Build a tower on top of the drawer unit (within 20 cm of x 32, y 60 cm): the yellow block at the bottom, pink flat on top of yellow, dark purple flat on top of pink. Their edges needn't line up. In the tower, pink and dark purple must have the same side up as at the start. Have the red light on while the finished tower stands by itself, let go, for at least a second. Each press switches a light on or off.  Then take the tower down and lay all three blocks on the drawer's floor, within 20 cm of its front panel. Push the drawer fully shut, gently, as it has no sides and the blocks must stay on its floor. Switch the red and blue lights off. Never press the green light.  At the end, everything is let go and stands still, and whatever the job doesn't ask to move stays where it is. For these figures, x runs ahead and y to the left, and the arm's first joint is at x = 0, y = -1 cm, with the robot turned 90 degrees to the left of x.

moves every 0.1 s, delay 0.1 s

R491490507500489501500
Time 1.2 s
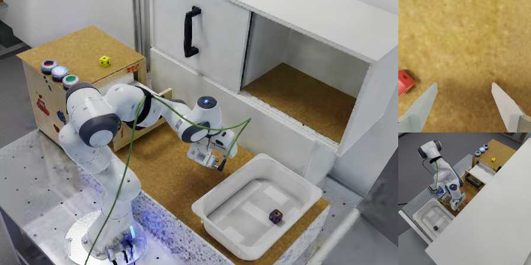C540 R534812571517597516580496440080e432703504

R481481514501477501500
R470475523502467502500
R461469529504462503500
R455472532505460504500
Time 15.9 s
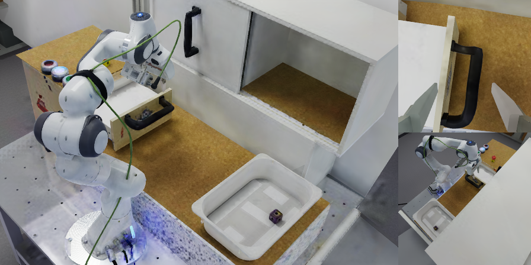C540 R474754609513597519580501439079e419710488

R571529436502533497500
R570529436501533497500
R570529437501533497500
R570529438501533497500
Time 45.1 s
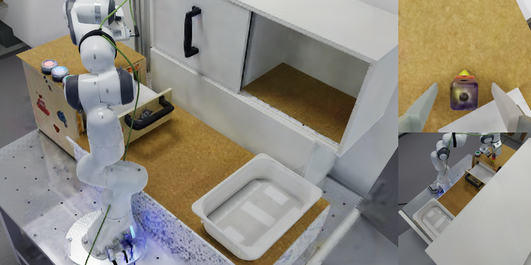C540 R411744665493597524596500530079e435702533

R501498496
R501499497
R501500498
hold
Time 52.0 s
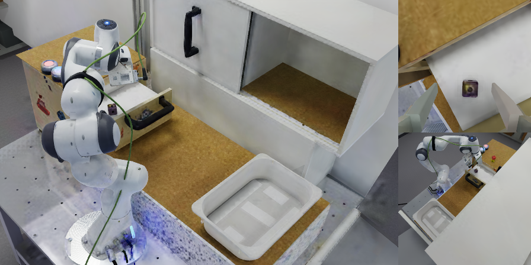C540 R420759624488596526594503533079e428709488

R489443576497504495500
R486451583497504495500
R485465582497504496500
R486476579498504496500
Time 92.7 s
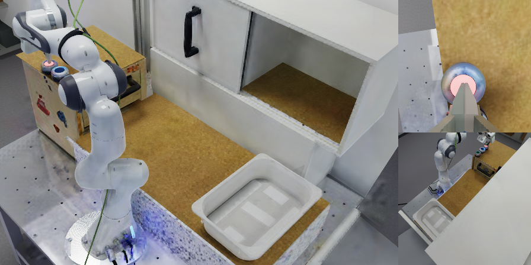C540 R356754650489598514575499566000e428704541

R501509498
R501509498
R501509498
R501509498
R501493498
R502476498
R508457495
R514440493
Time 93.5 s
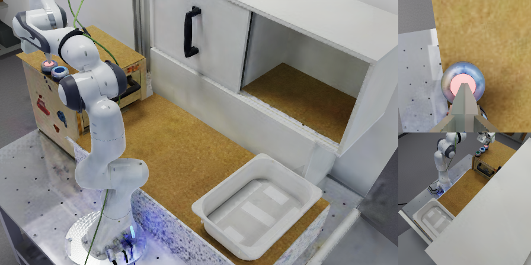C540 R357753650489598514575499566000e428704541

R518438491
R522443489
R515462492499498501500
R508477494498497502500
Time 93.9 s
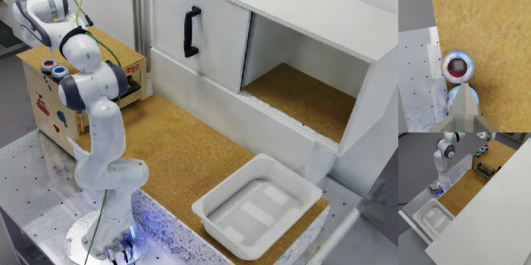C540 R362738648491598515576498565000e428704540

R501488496498497502500
R498493497497497502500
R498494497497497502500
R498494497497498503500
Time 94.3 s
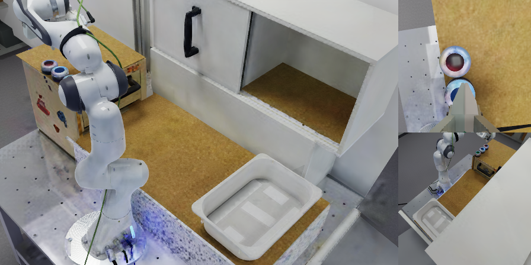C540 R364736647491598515576497565000e428704539

R498493499498498503500
R498494501
R498496501
R497499501
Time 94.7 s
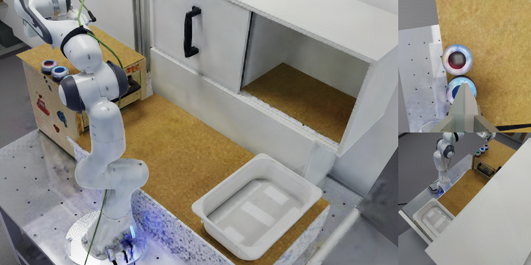C540 R364734646489599513575500566000e429704539

R496501501
R497502501
hold
hold
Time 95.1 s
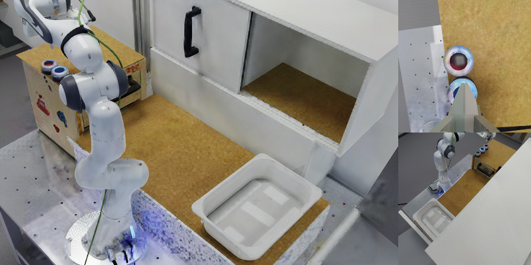C540 R363734647488599512574500567000e428704540

hold
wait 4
R501500499500501499540
R501500499500501499540
R501500499500501499540
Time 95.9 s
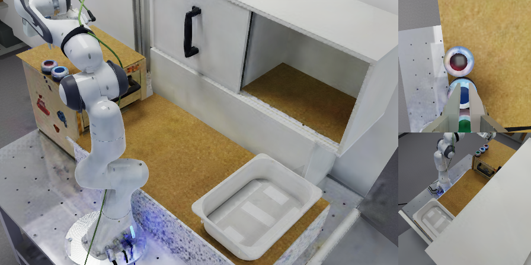C540 R363734647488599512574501567022e428704540

R501500500500501499540
R501500500500501500534
R501500500501501500518
hold
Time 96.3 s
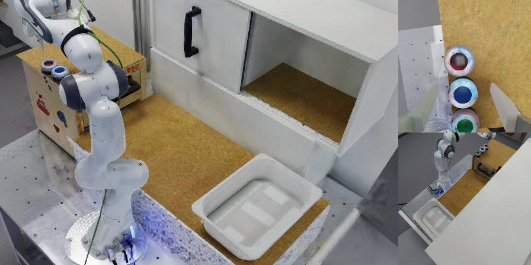C540 R363734647488599512574501567077e428704540

hold
hold
hold
hold
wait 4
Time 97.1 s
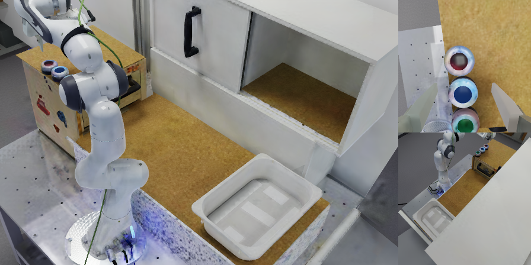C540 R363734646488598513575501567079e428704540

R501502501
hold
hold
hold
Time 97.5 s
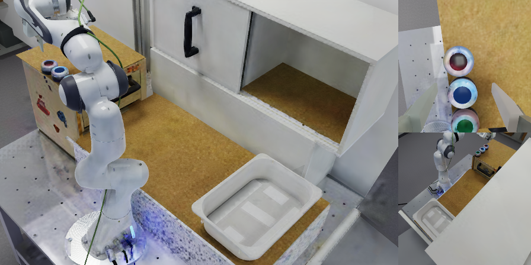C540 R363734647488598513575500566079e429704540

hold
hold
hold
hold
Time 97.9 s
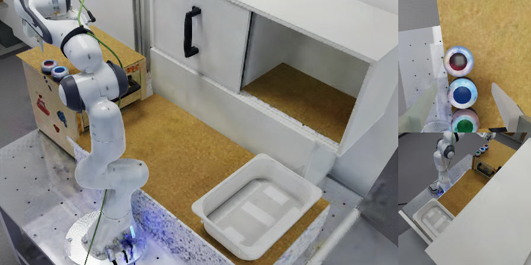C540 R363734647488598513575500566079e429704539

hold
hold
hold
hold
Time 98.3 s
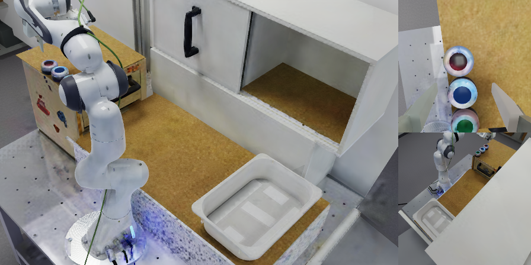C540 R363734647488598513575500566079e429704539

hold
hold
hold
hold
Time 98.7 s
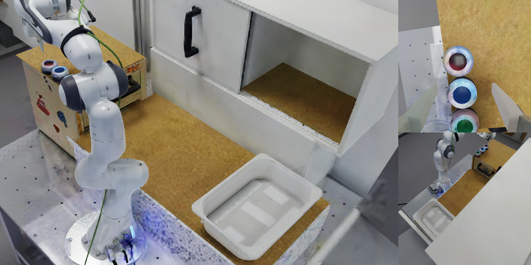C540 R363734647488598513575500566079e429704539

done
